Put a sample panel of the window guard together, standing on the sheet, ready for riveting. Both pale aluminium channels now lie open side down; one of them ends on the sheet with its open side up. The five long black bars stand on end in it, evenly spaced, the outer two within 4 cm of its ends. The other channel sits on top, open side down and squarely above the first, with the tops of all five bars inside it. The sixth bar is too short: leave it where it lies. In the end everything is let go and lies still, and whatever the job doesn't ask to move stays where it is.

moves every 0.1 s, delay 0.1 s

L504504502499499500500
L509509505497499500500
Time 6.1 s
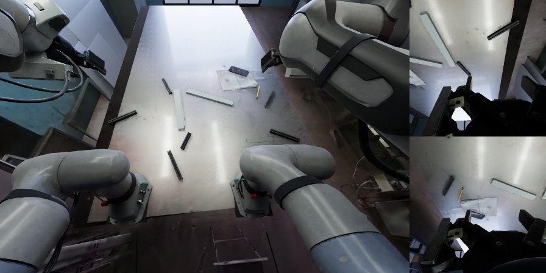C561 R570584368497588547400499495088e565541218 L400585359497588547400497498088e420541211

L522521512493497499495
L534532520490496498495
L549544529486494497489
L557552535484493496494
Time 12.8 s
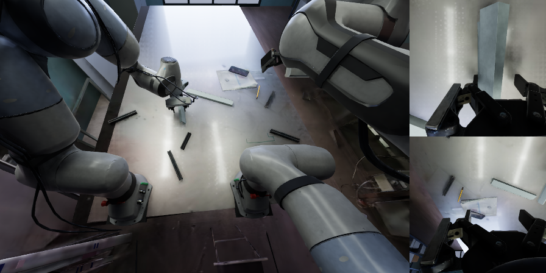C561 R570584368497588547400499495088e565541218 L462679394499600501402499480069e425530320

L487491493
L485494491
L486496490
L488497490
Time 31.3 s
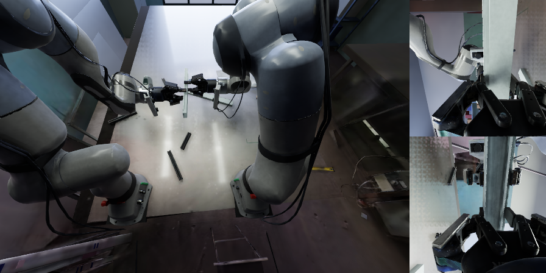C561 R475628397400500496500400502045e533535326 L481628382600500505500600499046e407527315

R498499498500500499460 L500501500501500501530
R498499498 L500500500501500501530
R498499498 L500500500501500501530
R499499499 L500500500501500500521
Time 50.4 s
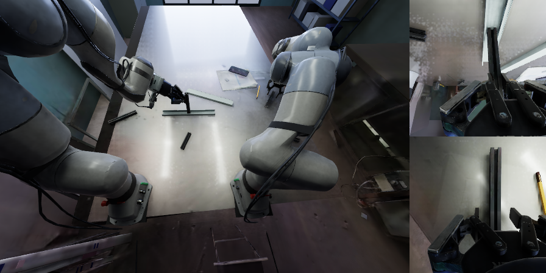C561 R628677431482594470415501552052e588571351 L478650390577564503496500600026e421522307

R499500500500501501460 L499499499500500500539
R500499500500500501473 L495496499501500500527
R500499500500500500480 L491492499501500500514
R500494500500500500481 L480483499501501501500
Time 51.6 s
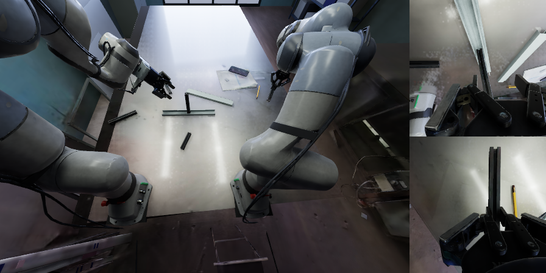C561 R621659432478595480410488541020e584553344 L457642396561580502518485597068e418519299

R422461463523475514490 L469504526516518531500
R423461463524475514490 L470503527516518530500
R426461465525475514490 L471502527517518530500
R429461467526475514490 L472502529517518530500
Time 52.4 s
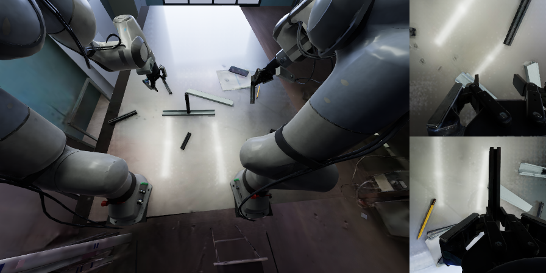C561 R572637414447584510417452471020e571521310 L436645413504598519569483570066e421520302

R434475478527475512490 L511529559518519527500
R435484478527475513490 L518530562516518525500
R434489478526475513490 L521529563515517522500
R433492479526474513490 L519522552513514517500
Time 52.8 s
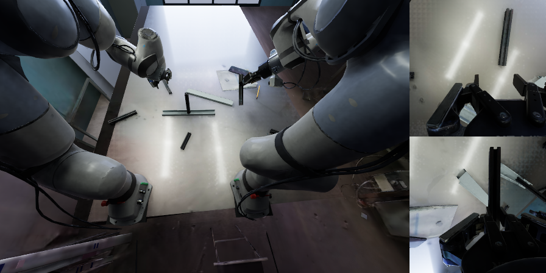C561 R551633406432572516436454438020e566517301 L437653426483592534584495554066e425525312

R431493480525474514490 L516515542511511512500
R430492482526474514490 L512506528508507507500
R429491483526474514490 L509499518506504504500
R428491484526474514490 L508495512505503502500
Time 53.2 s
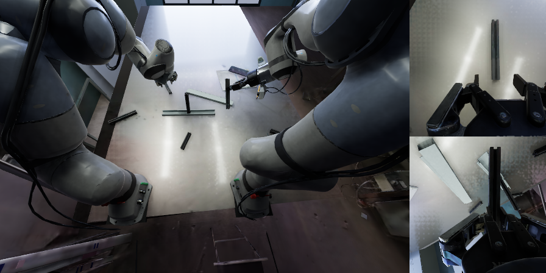C561 R531633397419557514462467414020e564517300 L439658435477589541588501548066e431531319

R428492484526474515490 L508495508504502501500
R430496487524475515490 L509496507504502501500
R433500490523476514490 L509497506504502501500
R443508498518480512490 L509497505503502500500
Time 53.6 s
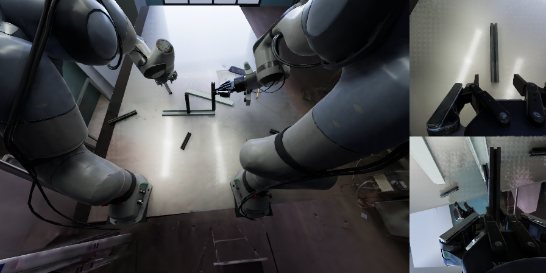C561 R513632390411545506486485402020e563518303 L439657436477588542588501547066e431531320

R451514505514484510490 L507499503
R464518514509490508490 L503501502
R473520521505494506490 L500501502
R482517523502497505490 L499502502
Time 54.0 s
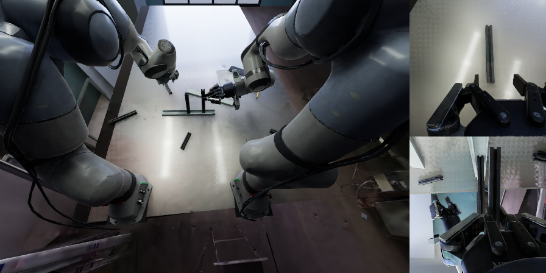C561 R500638385408538498502498400020e563521311 L441656437478587544589500546066e432531320

R486514523502498504490
R488508522502498503490
R489503520502499502490
R490498519
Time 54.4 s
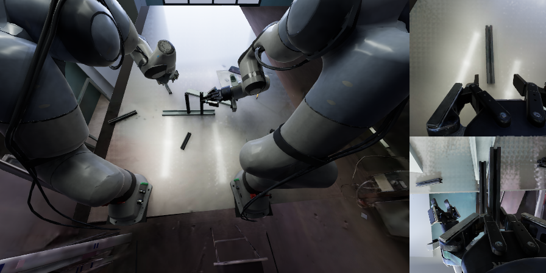C561 R499644387407536497503499400020e564524318 L441657437478587544589500546066e432532320

R490496517
R490496516
R490496516
R490496516
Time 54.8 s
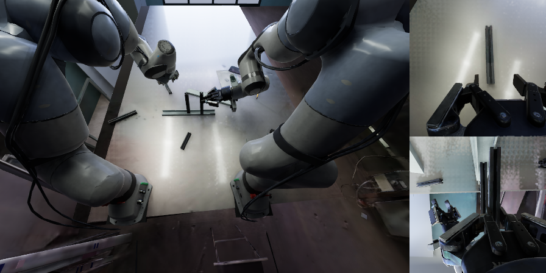C561 R499644387407536497503499400020e564525319 L441657437478587544589500546066e432532320

R491497514 L500499499500500500495
R494498510
R497500505
hold
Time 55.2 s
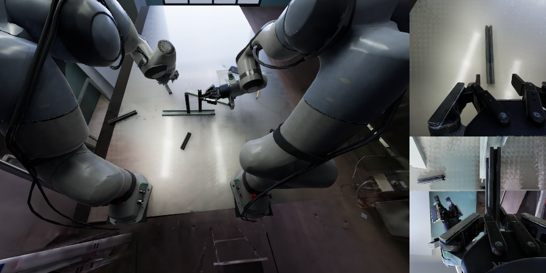C561 R496643391406535497504501400020e564526320 L441657437478587544589500546060e432532320

hold
R502498499
R502498499
R502497499
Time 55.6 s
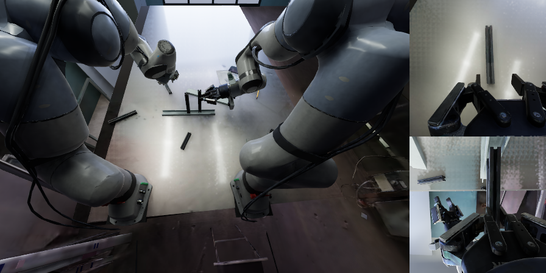C561 R496644392406535497504500400020e564526321 L441657437477587544589500546060e433532321

R502497499
R502497499
R502497499
R502497499
R502497499
R501502499 L499504501
R500507500 L498508504
R500509501 L494521510
R500511503 L491534517
R500514502 L488546525
R500516500501499501490 L486554531
R500515499 L488550531
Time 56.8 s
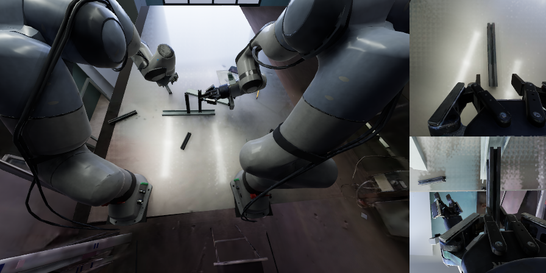C561 R496645391406535497503500400020e564526322 L438663439478587544589500546060e433536325

R501513498 L491543528
R501511499 L494529522
R501509500503499501490 L497518517
R501508500503499501490 L498508512
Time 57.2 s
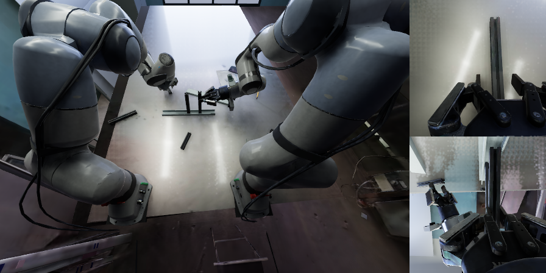C561 R496646391406535496503499400020e565527323 L436675445478587543589500546060e434545333

R501508500503499501490 L498503509
R500508500503499501490 L498502507
R500508500 L497503505
R500507500 L497504504
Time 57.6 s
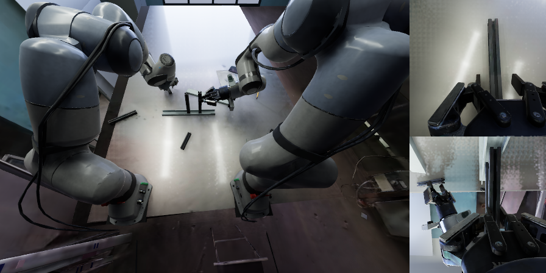C561 R496647391406535496504500400020e565527323 L436676447478587544589500546060e435546334

R500505501 L497504504
R500502502 L497504504
R500500503 L498504503
R499498502 L500503503
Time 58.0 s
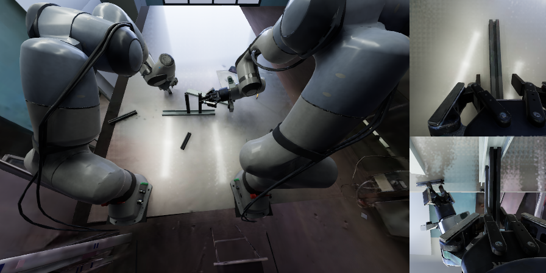C561 R496648391406534496504501400020e565528325 L435677447478587544589500546060e435547334

R499498501 L500502502
hold
hold
hold
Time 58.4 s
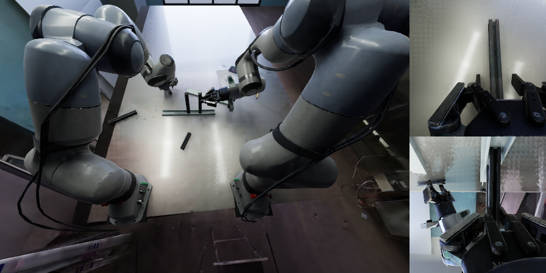C561 R496648391406534497504502400020e565528325 L435677448478587544589500546060e435547335

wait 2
L500499499
L500499499
L500499498
L500499499
R499499499499500500540 L500499498500500500460
R500499499499500500540 L500499498500500500460
R500499499499500500540 L500499498500500500460
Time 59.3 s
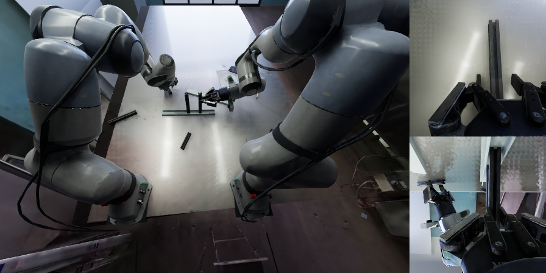C561 R496648391406534497504502400031e565528325 L435677448478587544589500546042e435548335

R500500499499500500540 L501499498500500500460
R506498500499500499527 L501499498500500500474
R512496500499500499514 L500499498500500500481
R528491500499500498500 L501493498500500500481
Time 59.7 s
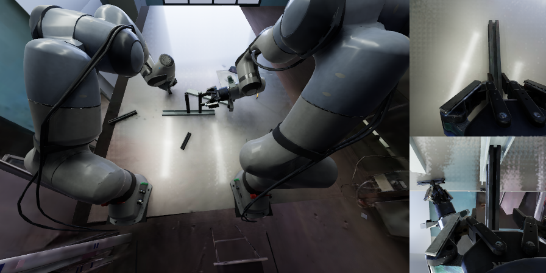C561 R496648391406534496504502400070e566528324 L435677448478587545589499546020e435547335

R544487501499501496500 L501487498500500500481
R563486499497501489500 L501471496499499499490
R574486496496502482500 L502456494498499498490
R578489493494503473500 L504443483494495493490
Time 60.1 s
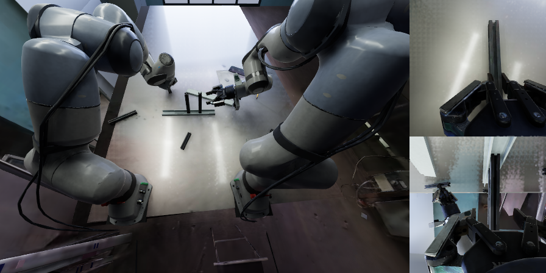C561 R507646393407537499502501400071e567526321 L435674449478586545589499546020e434546334

R578493491493504466500 L505437473490492487490
R577498489492505461493 L507438460486489480490
R576499488492506459493 L509442451483487475490
R577501488492507459491 L511447445481486472490
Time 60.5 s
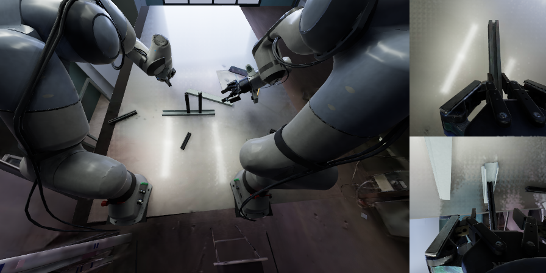C561 R530644394423564499496493400067e566520310 L438658444486592537583490556020e426535326

R577503488493507459500 L514451443481485470490
R577506482493507460500 L517452444481485469490
R577508477493507460500 L519453446482485469490
R577510465493507461500 L521457447483485468490
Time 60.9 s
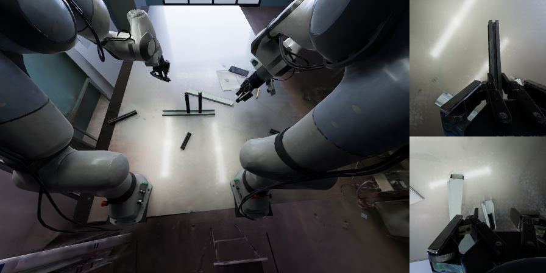C561 R556646391459591496483488402062e564516299 L441642428512598517563479575020e418525313

R578511456494506461500 L523461448483485468490
R578512449494506461500 L523472449483485467490
R579512445495506461500 L524481450484485467490
R579511444495506461500 L524489452485485467490
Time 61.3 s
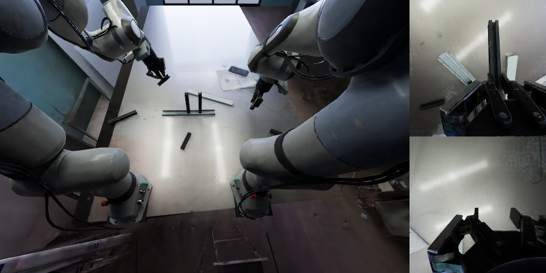C561 R579651378497599488471488405062e563515292 L445634413540592504539479589020e415521304

R578510444495506462500 L525493453485484467490
R570508450496505465500 L525493453486484466490
R564507456497504468500 L525491454487483466490
R547504468498502476500 L523491458488484467490
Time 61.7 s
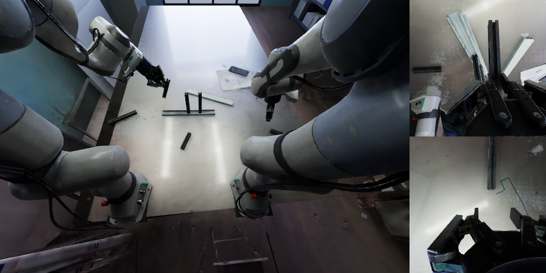C561 R601655362532592480460494409062e562514289 L451636399566575498516488598020e413519301

R534502478499500482500 L522491462489484469490
R520500489499499489500 L521496474493487474490
R512498496500498493500 L520501485496489479490
R508498499500498495500 L519506498500493485490
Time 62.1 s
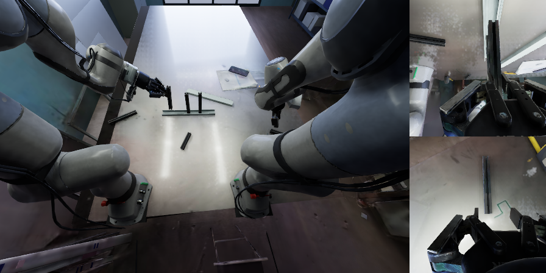C561 R608656357542588478457498410062e562514289 L456639387582558500499501600020e411519301

R507498500500497496500 L518511508502496489490
R507498500500497496500 L515511514504498491490
R507498500499497496500 L513510517504498493490
R506499499499498497500 L511505519505498494490
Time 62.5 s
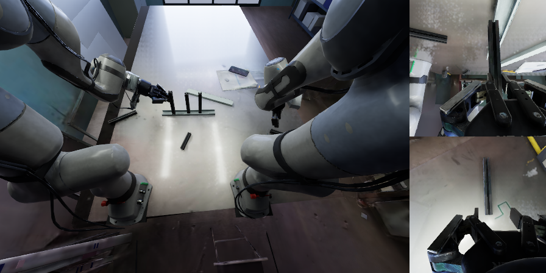C561 R609656357544587478458499409062e562514289 L457644385584554501497504600020e410520303

R504499499 L511500519506498494490
R502500500 L511495519506499495490
L511494517506499495490
L511494516506499495490
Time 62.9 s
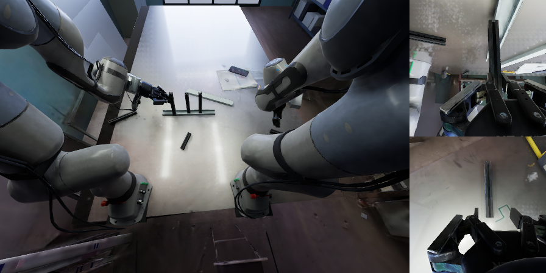C561 R610656357546586478459499409062e562514289 L458646386585553501497504600020e409522306

L511494516506499495490
L511494516506499495490
L509495514504499496490
L506496510503499497490
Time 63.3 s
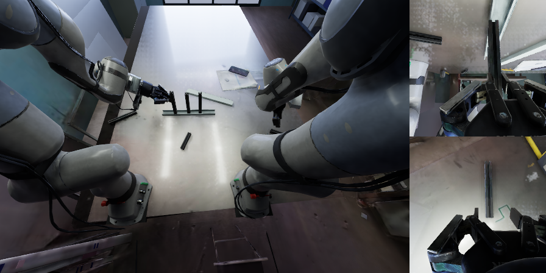C561 R610656357546586478459499409062e562514289 L460645388586551503496501600020e409522307

L503497505
L500498502
L499498499
L498498499
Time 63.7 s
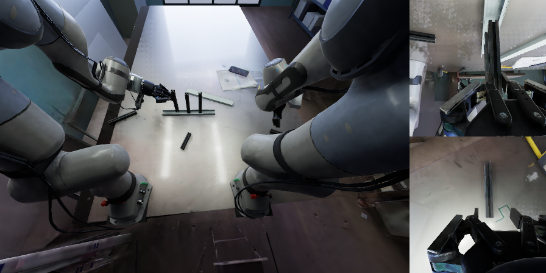C561 R610656357546586478459499409062e562514289 L461645390587549504496499600020e409523308

L498498498
L498498498
L499498498
L499498498
L500498498
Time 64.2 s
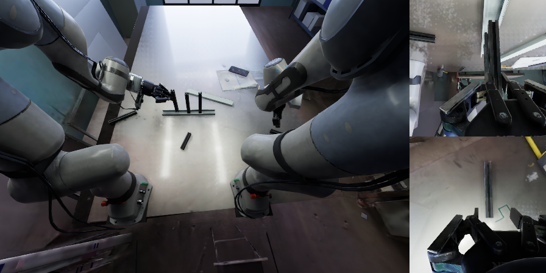C561 R610656356546586478459499409062e562514290 L460645390587549504495499600020e409523308

L500498498
L500499498
R502504499 L501503495
R505509498 L501507493
R512522495 L501510496
R517534492 L500513500
R521545490 L499514502
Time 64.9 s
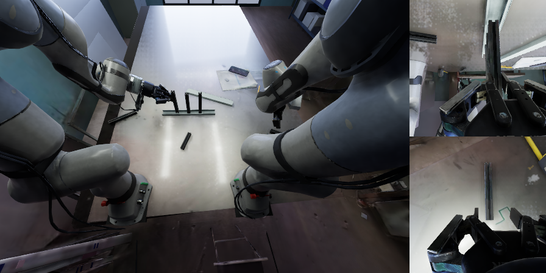C561 R613659355548585478459500409062e565515293 L460646389587549504496499600020e409523308

R523551488501500503500 L499515503499500500490
R520546491501500503500 L499514503
R517539495501500503500 L499512504
R512526500 L499510505
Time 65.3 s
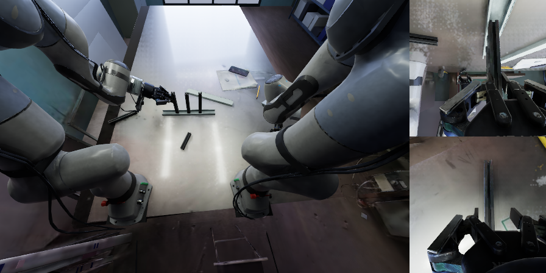C561 R619673350547585478460499409062e573518302 L460648388587549504496500600020e408523309

R508516503 L499508505
R505507505 L500507505
R503502505 L500507505
R503500504 L500507505
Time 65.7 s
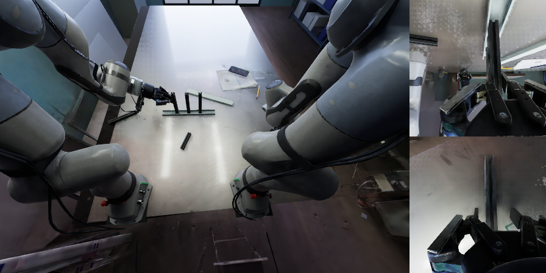C561 R620677350547586478459498409062e577520306 L460648388587549504496500600020e408524310

R502500503 L500505504
R502500502 L501503503
R502500502
R502500501
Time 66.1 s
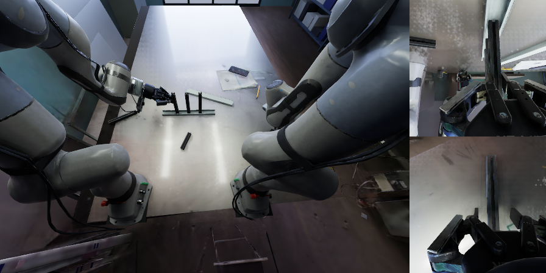C561 R620677351546586479460499408062e577520306 L460650390587549504496500600020e407525312

hold
L500499498
L500499498
L500499498
L500499498
L500499498
L500499498
L499499498
L499499498
L499499498
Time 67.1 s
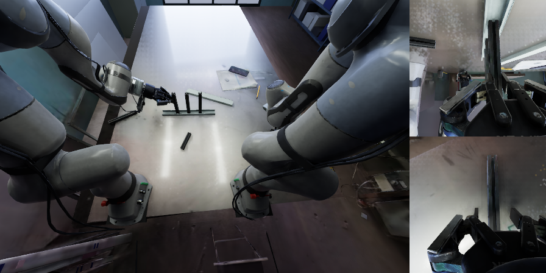C561 R621677351546586479460500409062e577520306 L461650390587549504496500600020e407525312

R500499500500500500460 L499499498500500500540
R500499500500500500460 L499499498500500500540
R500499500500500500460 L499499498500500500540
R500499500499500500460 L499499498499500500539
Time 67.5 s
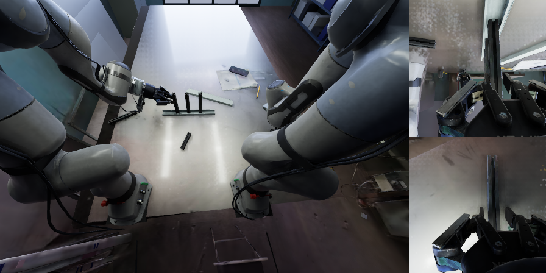C561 R621677351546586479460500409036e577520306 L460650390587549504496500600038e407525312

R500499500499500500472 L494497497499500500527
R499499500499500500479 L489495497499500500514
R499493499499500500481 L475488497499499501500
R499487499499500500481 L463482495498500503500
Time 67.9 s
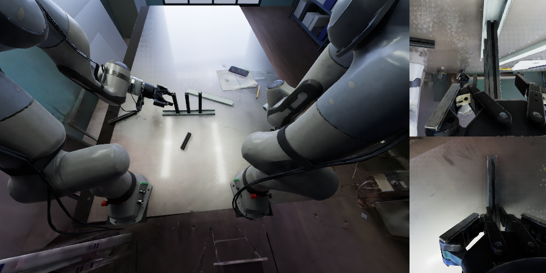C561 R621677351546586479460500409020e577520306 L458649391587550505495499600071e407524310

R496470501500500502481 L452482494495498509500
R492454503500500503490 L445484493492496515500
R478440511501498508490 L446492493489493523495
R463432515502496512490 L448501494488491530495
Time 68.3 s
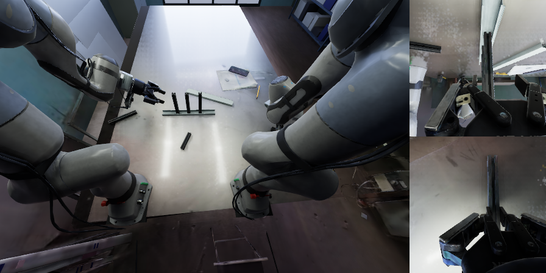C561 R620672354543588479459498409020e574519302 L445646391581558506493501600071e408521305

R443434521504494518490 L452508495487490535493
R430440525505493522490 L454511496487489536500
R422448527506492526490 L456512497487489537500
R420455528506492529490 L455513498487489537500
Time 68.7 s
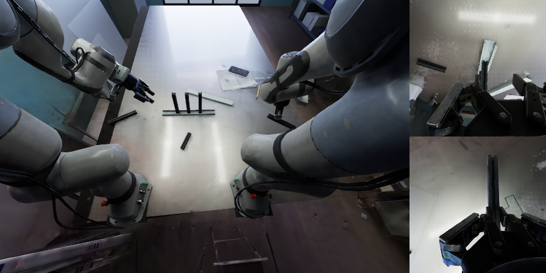C561 R605654364526596485464495407020e563514288 L429647389555583503481508598064e411518297

R419463528506492532490 L455514500488489537500
R419469529506491535490 L454514501488488536500
R417475526506491538490 L454514502489488536500
R414480525507490539490 L453514504489488536500
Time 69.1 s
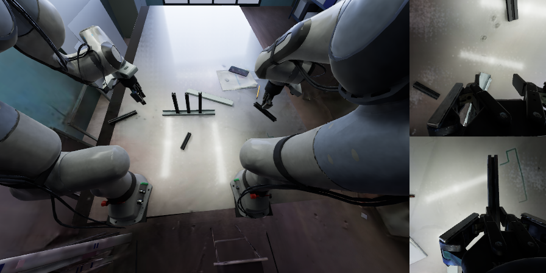C561 R578642374490599493476491403020e560514280 L412651387513599494466511593064e413517295

R413482524507490540490 L453514508489488536500
R412484525507490540490 L453516510488488535500
R412486526507490541490 L455518511488489533500
R412487529507490541490 L457518513489490531500
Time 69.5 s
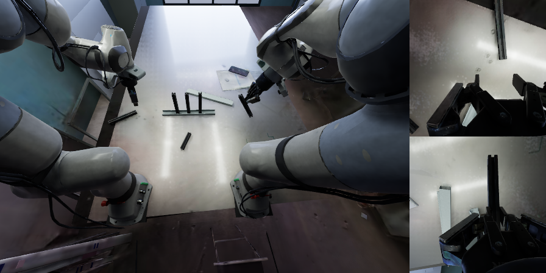C561 R551637379451587498490492401020e562514283 L398652385477596483453504588064e414519300

R415489530507491540490 L467517513491492524500
R418490531507491539490 L475515512493494518500
R430499530506493532490 L483511511496496511500
R441507529505495526490 L487508509497497507500
